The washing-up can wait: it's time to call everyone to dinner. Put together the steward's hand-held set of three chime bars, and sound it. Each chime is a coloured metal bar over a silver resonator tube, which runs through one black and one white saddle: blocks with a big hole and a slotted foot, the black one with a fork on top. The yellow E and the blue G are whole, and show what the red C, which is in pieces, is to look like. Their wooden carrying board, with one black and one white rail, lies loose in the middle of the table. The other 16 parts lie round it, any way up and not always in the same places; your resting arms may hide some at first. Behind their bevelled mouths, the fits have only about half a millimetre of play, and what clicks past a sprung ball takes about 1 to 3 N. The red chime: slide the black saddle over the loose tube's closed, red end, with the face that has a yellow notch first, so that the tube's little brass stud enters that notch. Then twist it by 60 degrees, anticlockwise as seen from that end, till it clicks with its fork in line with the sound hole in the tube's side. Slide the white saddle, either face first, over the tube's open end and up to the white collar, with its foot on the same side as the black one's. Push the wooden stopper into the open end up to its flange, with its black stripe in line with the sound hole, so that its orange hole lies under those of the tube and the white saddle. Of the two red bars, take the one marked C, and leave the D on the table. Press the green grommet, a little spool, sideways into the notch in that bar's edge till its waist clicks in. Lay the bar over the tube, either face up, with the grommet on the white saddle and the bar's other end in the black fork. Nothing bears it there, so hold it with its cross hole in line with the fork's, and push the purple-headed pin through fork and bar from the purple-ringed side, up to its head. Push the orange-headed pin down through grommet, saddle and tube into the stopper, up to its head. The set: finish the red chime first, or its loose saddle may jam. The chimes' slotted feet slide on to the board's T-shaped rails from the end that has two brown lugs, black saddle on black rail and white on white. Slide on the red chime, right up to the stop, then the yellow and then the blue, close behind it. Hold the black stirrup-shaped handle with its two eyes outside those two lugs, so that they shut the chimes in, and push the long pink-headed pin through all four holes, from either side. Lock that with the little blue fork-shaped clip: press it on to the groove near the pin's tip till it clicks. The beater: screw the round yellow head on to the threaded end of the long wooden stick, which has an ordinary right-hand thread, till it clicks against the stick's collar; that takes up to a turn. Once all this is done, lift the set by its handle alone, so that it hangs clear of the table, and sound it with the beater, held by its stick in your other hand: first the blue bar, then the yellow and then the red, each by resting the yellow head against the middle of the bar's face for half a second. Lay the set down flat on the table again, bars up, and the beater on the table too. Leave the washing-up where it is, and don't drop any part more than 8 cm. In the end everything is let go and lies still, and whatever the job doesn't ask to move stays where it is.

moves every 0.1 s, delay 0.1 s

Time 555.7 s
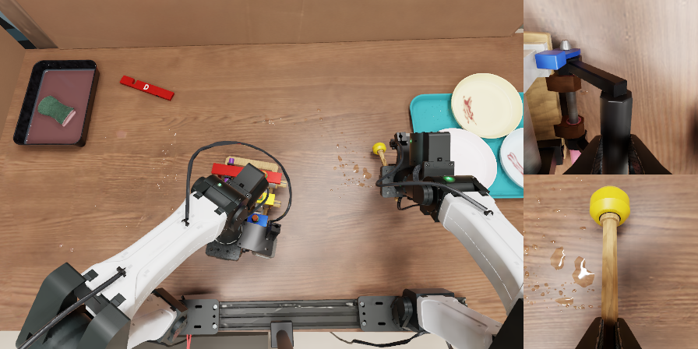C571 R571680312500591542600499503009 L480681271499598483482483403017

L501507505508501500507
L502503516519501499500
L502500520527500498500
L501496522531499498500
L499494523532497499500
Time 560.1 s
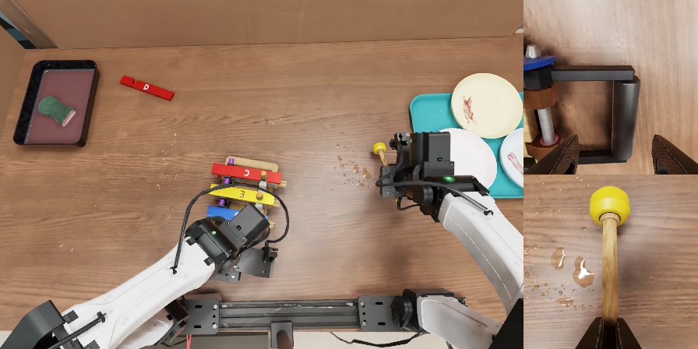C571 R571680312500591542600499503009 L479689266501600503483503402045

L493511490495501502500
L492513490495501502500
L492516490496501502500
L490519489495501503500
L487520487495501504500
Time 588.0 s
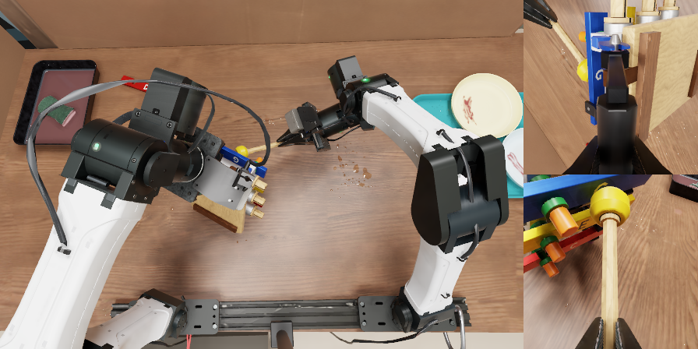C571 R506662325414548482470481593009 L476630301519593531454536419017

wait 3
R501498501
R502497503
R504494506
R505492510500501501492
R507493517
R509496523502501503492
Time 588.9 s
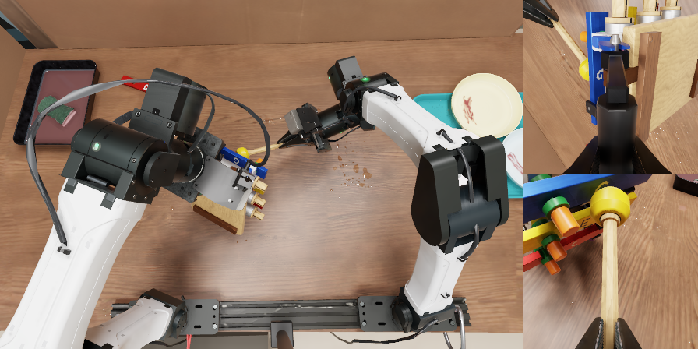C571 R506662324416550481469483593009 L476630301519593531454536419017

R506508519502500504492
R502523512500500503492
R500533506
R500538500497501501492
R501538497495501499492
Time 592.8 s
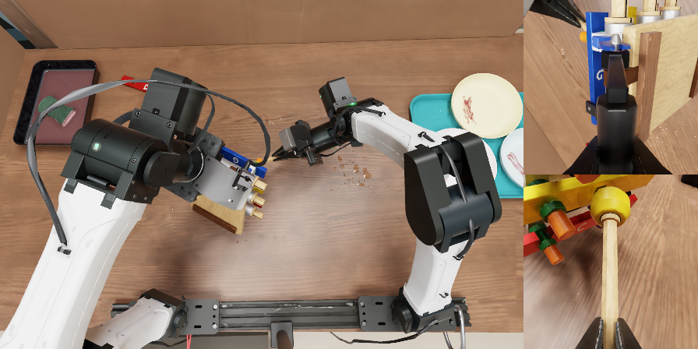C571 R503674321414548482469481593009 L476630301519593531454536419016

R506498515
R507502518
R504516513
R501528506
R497535498
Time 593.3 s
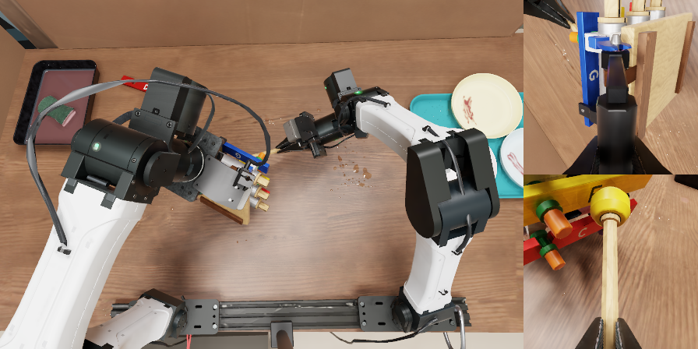C571 R505672325414548483469479593009 L476630301519593531454537419016

R496537492497500500492
R498537487493500499492
R496532483492500498492
R494527482493499499492
R494522483493499499492
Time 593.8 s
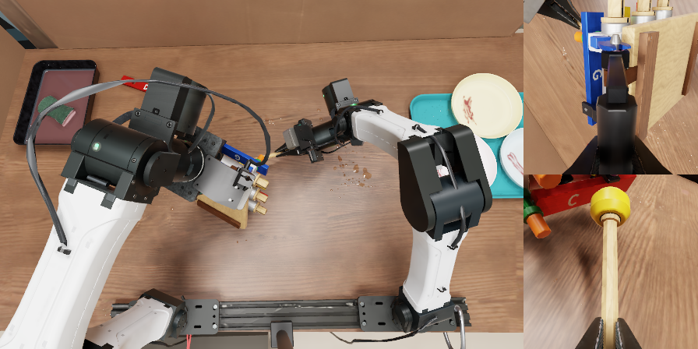C571 R504680325413548485470474592009 L476630301519593531454537419016

R494517484493500498492
R494514485494500498492
R495512486494500498492
R495509486495500499492
R495508487496500499492
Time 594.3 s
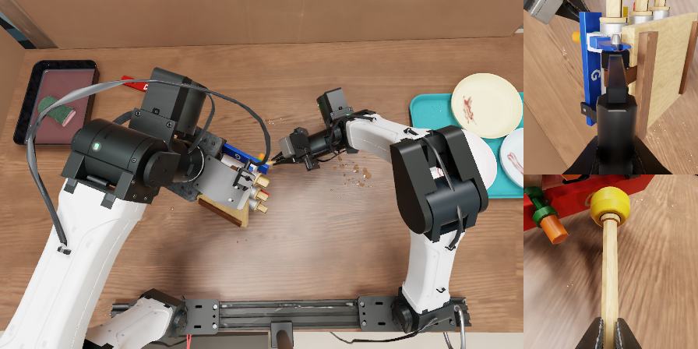C571 R503684322414548484470477593009 L476630301519593531454537419016

R496506489496500499492
R496503490497499499492
R495502490
R496502491
R496501492
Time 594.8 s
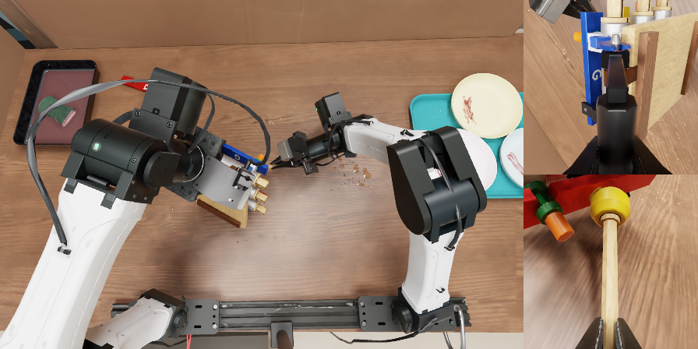C571 R502685320414548483470480593009 L476630301519593531454537419016

R497500494
R498500494
R497500494
R498500494
R498500495
R498500497
R499500498
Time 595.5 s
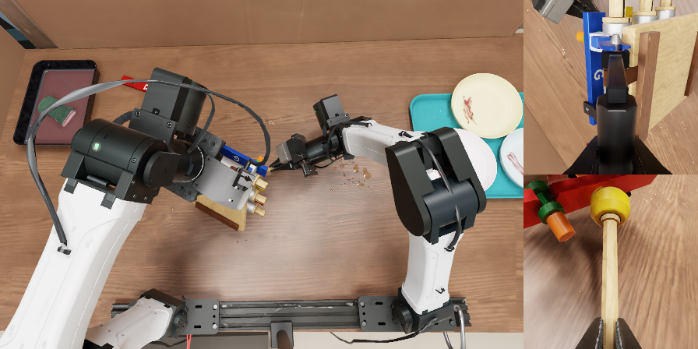C571 R501686318414548482469481593009 L476630301519593531454536419016

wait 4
R501500501
R503501503
R504501505
R506502509
R508503514
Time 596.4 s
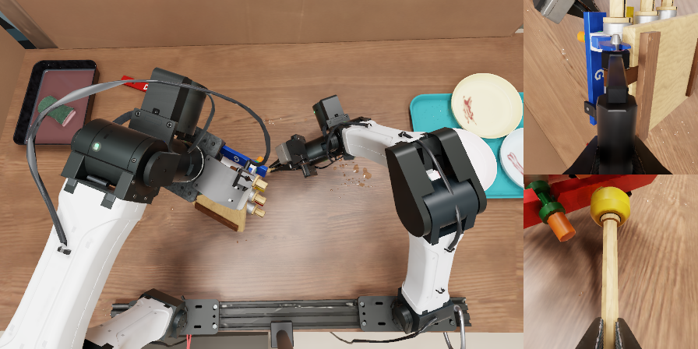C571 R501686318414548481469482593009 L476630301519593531454536419016

R510504521
R515506529502501501492
R521511533500503501492
R528510532500507500492
R533507528500510500492
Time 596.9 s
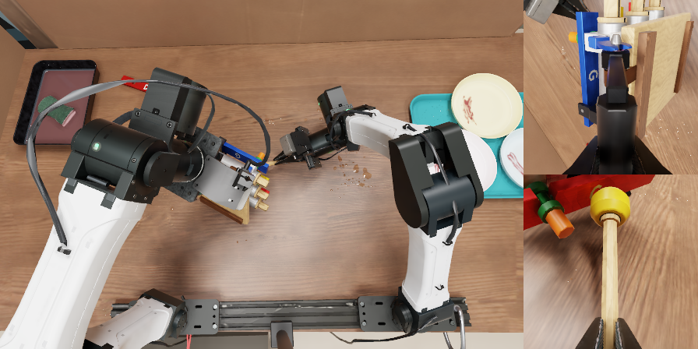C571 R505685324415549482470482594009 L476630301519593531454536419016

R538503519497515499493
R542501511495519498493
R547498503492524497492
R549494503492526497493
R551496503490528496493
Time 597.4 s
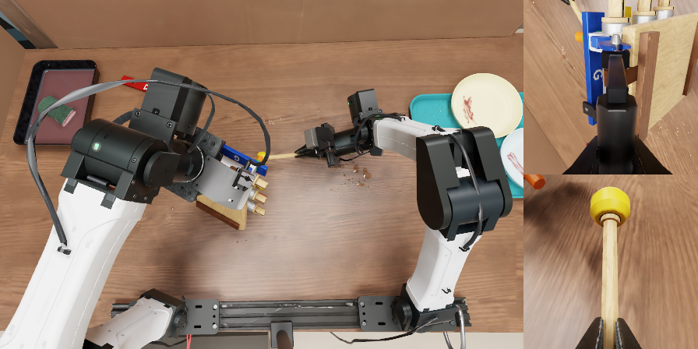C571 R519685328413549499489482598009 L476630301519593531454536419016

R553501503489529496493
R538505503490521497493
R538507503490522497493 L501501504500499500490
R542507503491524496492 L502503508500498501490
R536506503492520497493 L502502508
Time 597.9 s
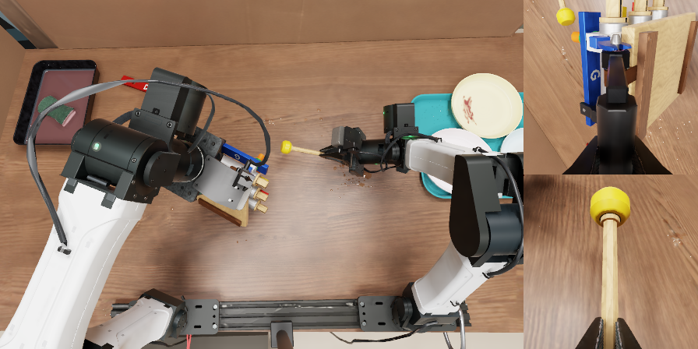C571 R534683327417551521517488598009 L476630301519593531454536419016

R540506504492521497493 L504501514502496500490
R543509503492523497493 L507499519504495499490
R537509502493519497492 L506498515503496499490
R539510503493521496492 L507498520503494499490
R543511503493523496492 L510497527505492499490
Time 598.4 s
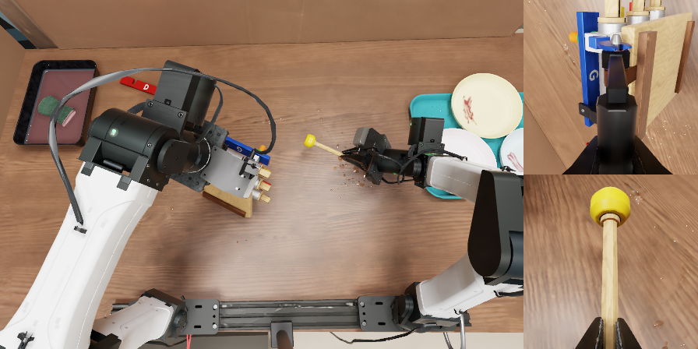C571 R546684327425555536540494592009 L477632306517593532458536417016

R538510502494520497492 L508494524505493499490
R540512503493521497492 L508494527506491499490
R543514502493522497493 L510493535508489498490
R539513501494520497493 L510490533508490498490
R536515501494518497493 L509491534507489499490
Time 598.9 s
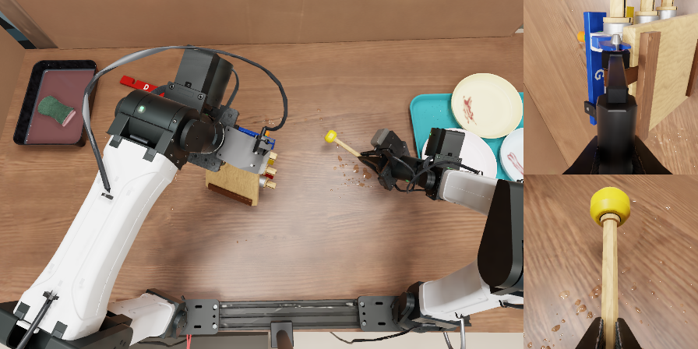C571 R559686326436559550560497580009 L482635317515592536466539415016

R532517501495517497493 L510491538508488499490
R531518501495516497493 L510489539510488499490
R525523499495513498492 L510490539510487499490
R520526499495510499492 L510489541510486499490
R516526498494507500493 L508486535510488499490
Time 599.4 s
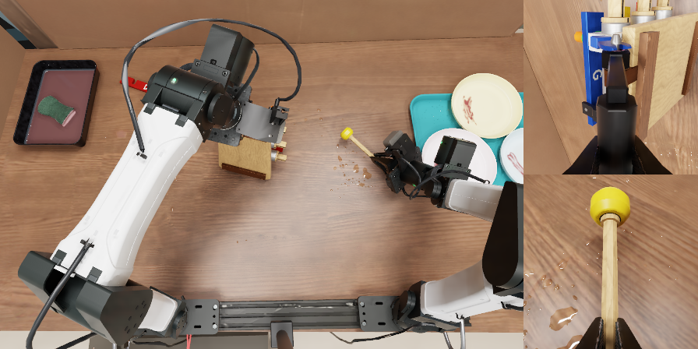C571 R566689327446560559571495570009 L487638330512590541477543413016

R513525496493506500492 L506484534510488499490
R512520498495505499492 L505482534511487499490
R511517498495505499492 L505482535511488499490
R511516497495504499492 L505483532511488500490
R511515497495504499492 L502482525510490500490
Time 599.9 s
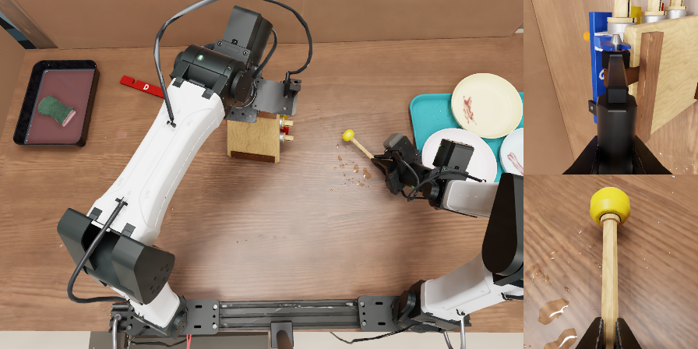C571 R567692327447561559573497569009 L491640342509588546488547413016

R510515497495504499492 L501481520509492500490
R511515497495504499492 L500487514508494500490
R509511498496503499493 L499492510508495500490
R506506500 L498498506507496501490
R504505500 L497504502506496501490
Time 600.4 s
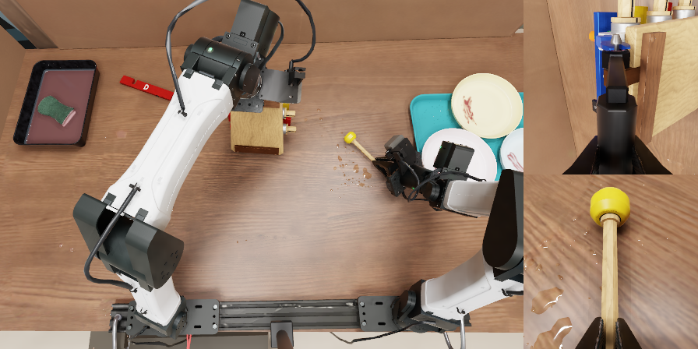C571 R569695327448563558574499567009 L493640348507586551493551414016

R504505500 L494509496503496503490
R504505500 L492510491500497503490
R504505500 L491511487499497504490
R504505500 L490513486498497503490
R504505500 L490515485497497504490
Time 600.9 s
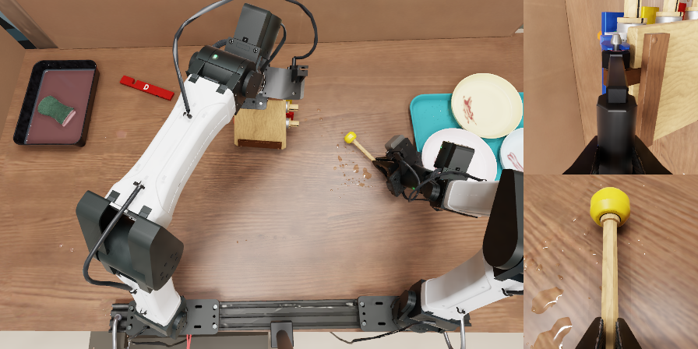C571 R569695327448563558574499567009 L494641352508582557495557418016

R504505500 L491518484496497504490
R504505500 L491518484496497504490
R504505500 L491518484495498504490
R504505500 L490517484494498504490
R504505500 L490517484494498504490
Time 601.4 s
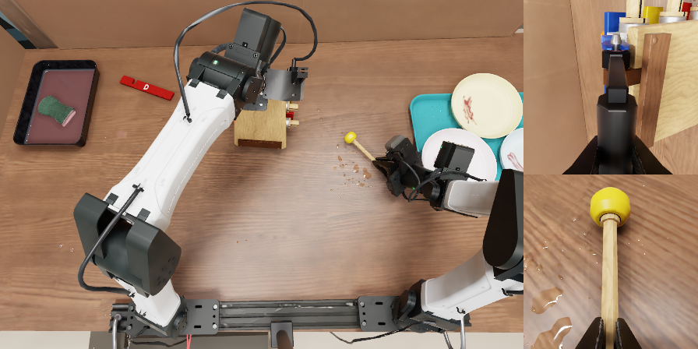C571 R569695327448563558574499567009 L494642352508580559495559420016

R504505500 L490517484494497504490
R504505500 L490517484494497504490
R504505500 L491517486494498504490
R504505500 L492518490494497504490
R504505500 L492518493494497503490
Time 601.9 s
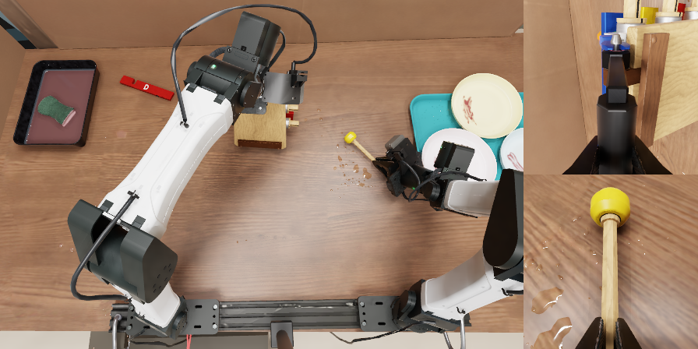C571 R569695327448563558574499567009 L494641350508580559495559420016

R504505500 L494517495495498503490
R504505500 L495517496495499503490
R504505500 L496517497495499503490
R504505500 L496517497495499503490
R502502500499501499531 L497511495497500502490
R500500500500500500531 L499504492499500500490
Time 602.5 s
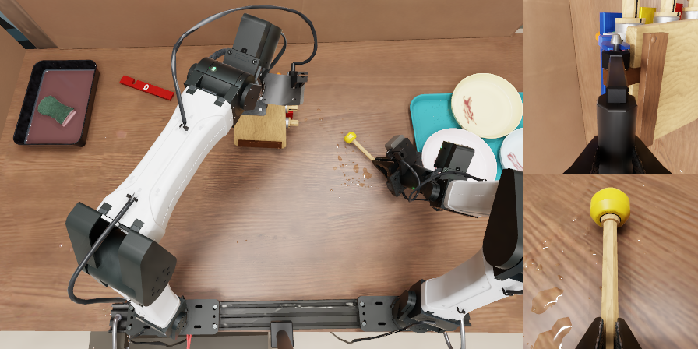C571 R569695326448563558574499567014 L494641349508580559496560420016

R499498501500499500520 L497508484498500501490
R498497501 L496512478496500502490
R501492498 L496517475495499503490
R504486496 L496521475494499503490
R509474492504498500500 L495523473494499503490
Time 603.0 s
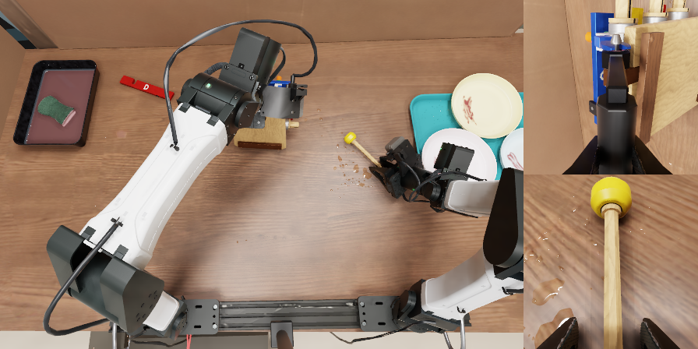C571 R570696325448565556575502566038 L493639341508580560495560420016

R513464490506498499500 L494524471493498503490
R512453490508497498500 L494525469493498503490
R508448490509495498500 L494525468493498503490
R504451495510495498500 L494526465492498503490
R502453502512495498500 L495525463492498503490
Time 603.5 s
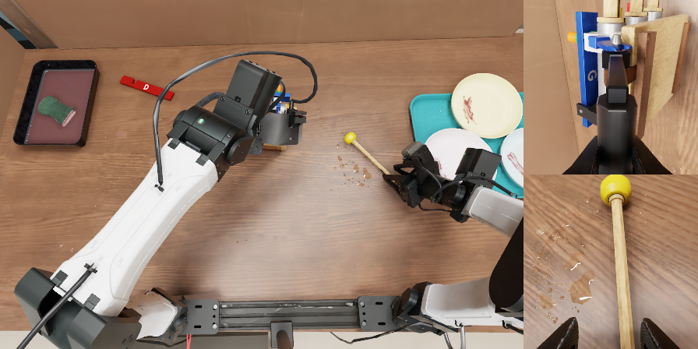C571 R575687316449568554577507564038 L492639328509579560494561421016

R500464507511495498500 L495525462492497503490
R499473509510496499500 L495524462493497502490
R498480509508496499500 L495523464494497502490
R498482508507497500500 L495521465496497502490
R499482508507497500500 L496519467498497502490
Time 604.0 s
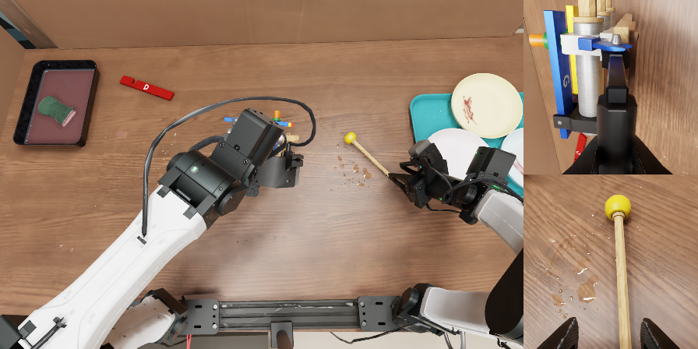C571 R575681315449566555576503565038 L491644309508584553493554416016

R499482508507497500500 L496516469500496502490
R499484507506497500500 L497515472502496501490
R499489504504498500500 L497513474504496500490
R499495502 L498501488507496499490
L499501490508497499490
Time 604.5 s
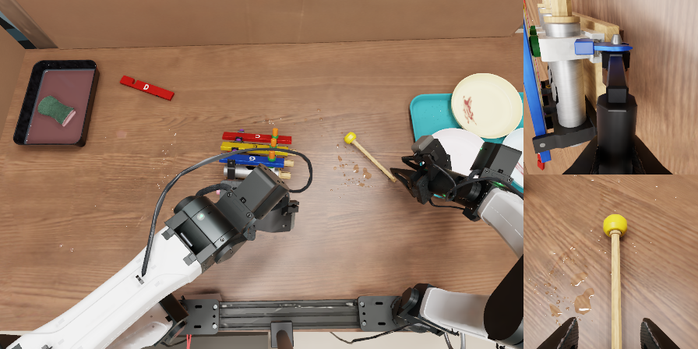C571 R575677317448563558574499567038 L488656291505589546492546412016

L501507489507497499490
L501505492506498500490
L503510493506498500490
L504513492507498499490
L503509496507499499490
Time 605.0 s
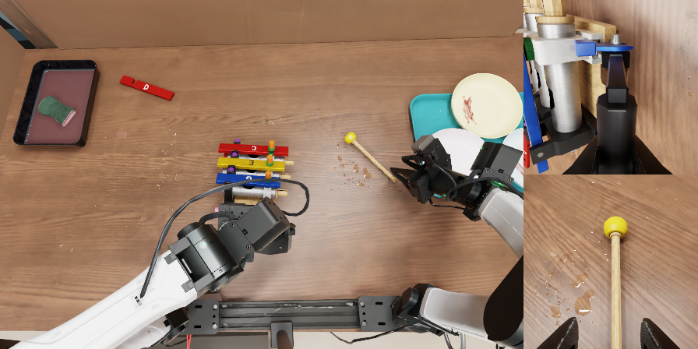C571 R575677318448563558574499567038 L487663283504588547494547412016

L503513496505499500490
L505516497506499499490
L505522497506499499490
L504520498506499500490
L504512502506499500490
